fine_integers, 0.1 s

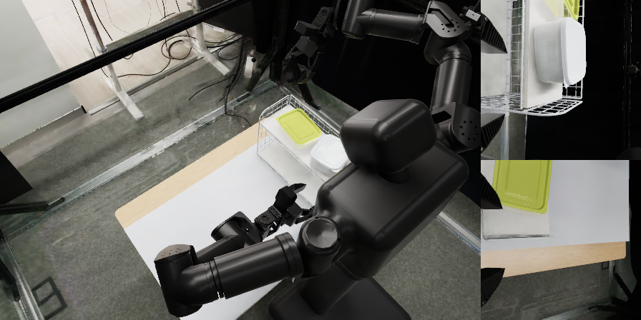R 522 -208 342, 0 59 -81, 100 0 0, 70. L 176 1 203, 1 -96 -26, -100 -1 0, 69. Camera -112 520 1208, 45 -34 -83, -62 -79 0
52249,-20788,34228,-18659,-18596,-6078,6951,17591,63,20322,14091,-13989,10779,6912

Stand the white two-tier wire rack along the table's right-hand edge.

done
